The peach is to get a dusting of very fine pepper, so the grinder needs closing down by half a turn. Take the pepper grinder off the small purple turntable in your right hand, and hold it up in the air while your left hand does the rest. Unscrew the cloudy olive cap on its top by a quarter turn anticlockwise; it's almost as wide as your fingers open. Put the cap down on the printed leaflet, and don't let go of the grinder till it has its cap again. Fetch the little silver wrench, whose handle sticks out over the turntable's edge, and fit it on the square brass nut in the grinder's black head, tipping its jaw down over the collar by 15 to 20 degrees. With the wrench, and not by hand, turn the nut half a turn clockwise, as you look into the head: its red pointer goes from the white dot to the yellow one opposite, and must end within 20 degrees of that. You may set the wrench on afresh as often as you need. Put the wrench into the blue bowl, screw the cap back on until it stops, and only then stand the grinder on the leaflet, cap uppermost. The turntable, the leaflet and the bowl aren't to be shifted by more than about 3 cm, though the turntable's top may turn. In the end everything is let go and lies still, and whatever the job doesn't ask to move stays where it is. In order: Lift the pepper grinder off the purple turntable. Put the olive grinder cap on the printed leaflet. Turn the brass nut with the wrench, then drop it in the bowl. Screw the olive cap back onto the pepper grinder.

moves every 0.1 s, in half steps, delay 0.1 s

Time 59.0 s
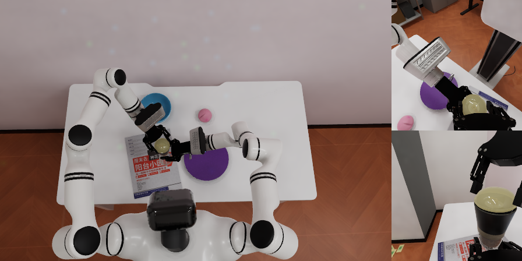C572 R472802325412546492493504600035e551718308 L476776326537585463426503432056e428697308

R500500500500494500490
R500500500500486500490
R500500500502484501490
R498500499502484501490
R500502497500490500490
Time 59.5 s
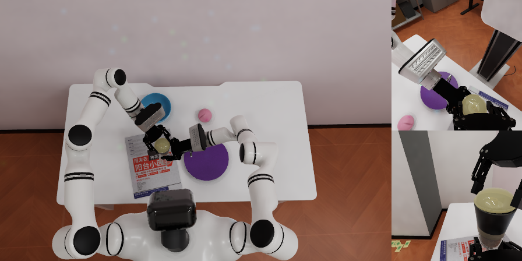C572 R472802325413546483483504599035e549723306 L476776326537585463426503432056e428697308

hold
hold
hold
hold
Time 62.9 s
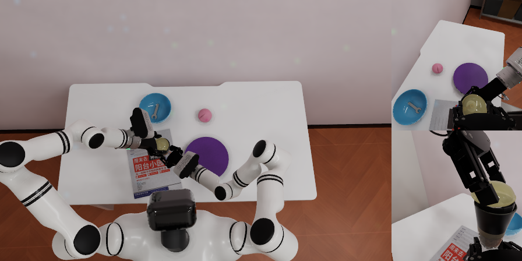C572 R473802328431549553561501579035e560723306 L475773327549586516532500405056e399668289

hold
hold
L500504503497500497490
L503508505493500496490
L499514502494498498490
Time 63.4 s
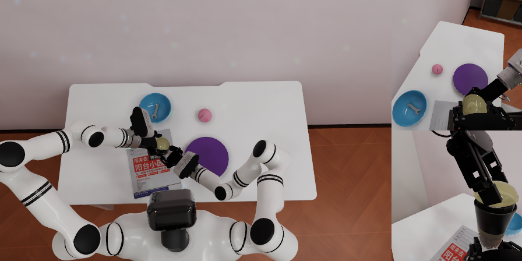C572 R473801328431549553561501579035e560723306 L475773328550585515532498405056e399669289

L500514497
L500514497
L500512500
L498512499
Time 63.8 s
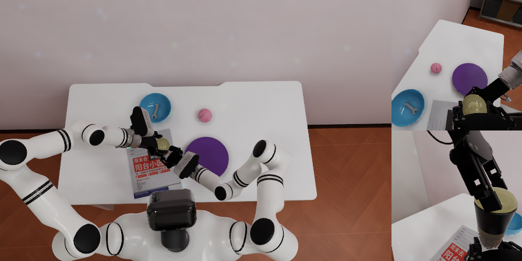C572 R473801327431549553561501579035e560723306 L476775328550585514532496405056e398672290

L498512499
L498508499
R497496500 L500500500
R497496500
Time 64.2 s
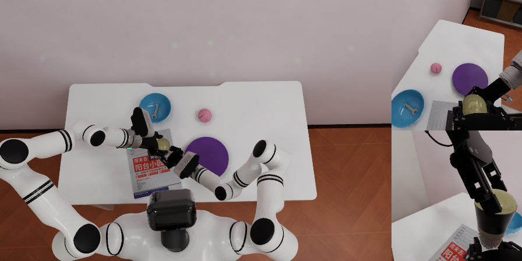C572 R473802327431550553561501579035e560723306 L476777328551585514532497405056e399672291

R497496500
R497498500
R497498500
R497498500500498503490 L500502500500506500490
R497498500500496503490 L500502500501510498490
R498500499500492500490 L500504497498512499490
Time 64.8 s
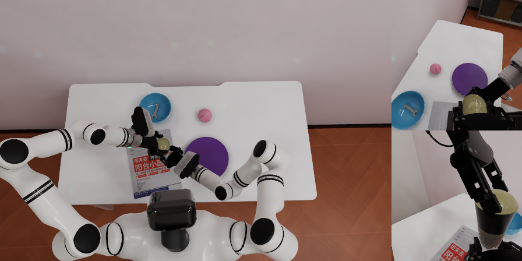C572 R473802328430549552560502580035e560722306 L476776328551585513529497404056e398673291

R498500499500492500490 L498504496498514499490
R500498500500492500490 L498504499498516499490
R498500499500492500490 L500504497498516499490
R499498502502492501490 L498504499500514500490
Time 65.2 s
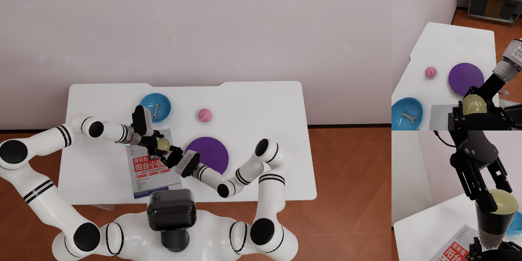C572 R473802327428549548557502582035e562721306 L476776328553585507518497402056e397678292

R499498502502492501490 L498502499500516500490
R500498500500490500490 L500502500500516500490
R500500500500492500490 L500504500498516499490
R500498503502492501490 L500504500498516499490
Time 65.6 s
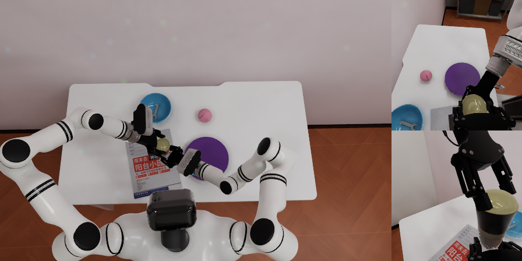C572 R473802327425549544552502586035e563719307 L476776327553585501505497400056e397681293

R500498500500492500490 L498504499500514500490
R500498500500490500490 L500502497500520500490
R499498502502488501490 L498502499500526500490
R500498503503486500490 L502504501501528498490
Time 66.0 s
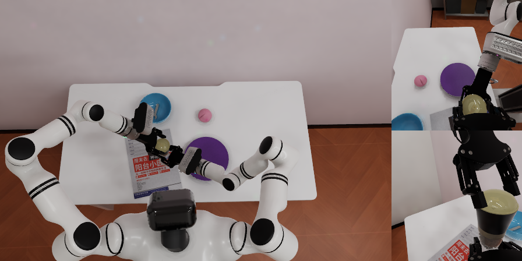C572 R472802326422549539546503589035e564717307 L476776327553584493491497400056e399685296

R502500501500488500490 L502504501501528498490
R502498504502488501490 L502504501500528500490
R502498504502486501490 L502502501500528500490
R502498504500486500490 L502502501501528498490
